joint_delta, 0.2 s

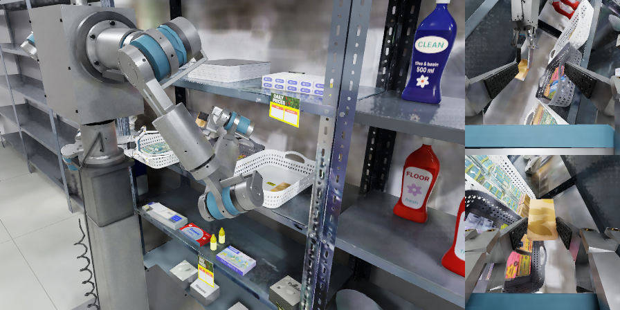R joints 114 -66 -118 -105 64 47 -93, 440 6 204, 51 81 -30, 52 0 86, 51. L joints 49 73 58 -106 74 106 -52, 272 45 141, 83 -55 3, -21 -37 -91, 84. Camera -352 -954 551, 65 67 -37, 72 -69 1

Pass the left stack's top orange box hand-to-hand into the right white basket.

R457436576506393515623493 L500500500500500500500502
